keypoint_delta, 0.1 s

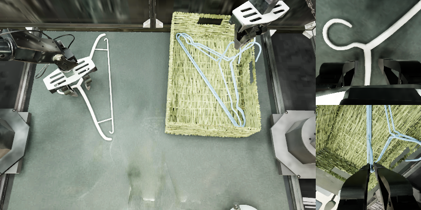R 213 495 338, -18 98 -11, 85 21 48, 3. L -253 697 295, 1 100 0, 84 -1 54, 34. Camera 710, 1 94 33, 100 -1 0

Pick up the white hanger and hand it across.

R500502500504501500496499496 L499502499504500502496500498
